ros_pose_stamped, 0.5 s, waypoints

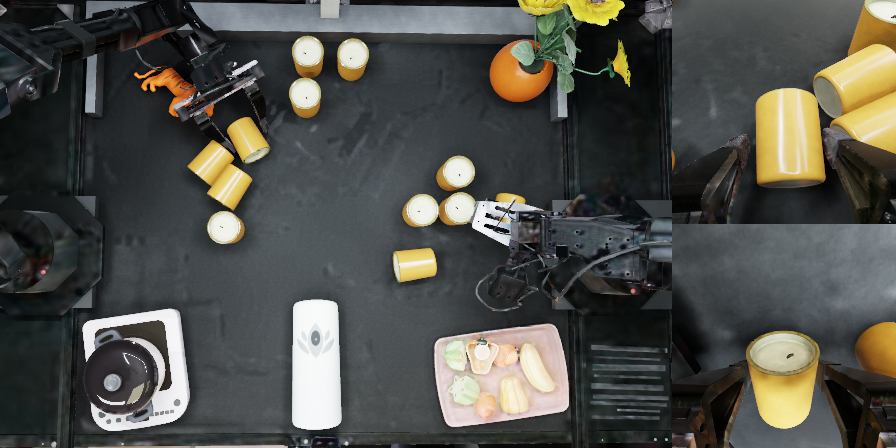R 60 -302 23, 16 -6 -99, 27 96 -2, 48. L 197 137 31, -75 -46 -47, -52 85 1, 54. Camera -9 6 856, 7 -3 -100, 0 -100 3
right_pose: {position: {x: 0.0595, y: -0.3020, z: 0.0227}, orientation: {x: 0.134, y: 0.987, z: -0.021, w: 0.083}}
right_gripper: {position: 0.0480}
left_pose: {position: {x: 0.1967, y: 0.1366, z: 0.0311}, orientation: {x: 0.235, y: -0.825, z: 0.135, w: 0.496}}
left_gripper: {position: 0.0538}

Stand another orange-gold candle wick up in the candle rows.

right_pose: {position: {x: 0.0662, y: -0.2904, z: 0.0855}, orientation: {x: 0.189, y: 0.981, z: 0.034, w: 0.031}}
right_gripper: {position: 0.0047}
left_pose: {position: {x: 0.1942, y: 0.1333, z: 0.0457}, orientation: {x: 0.250, y: -0.892, z: 0.098, w: 0.364}}
left_gripper: {position: 0.0552}
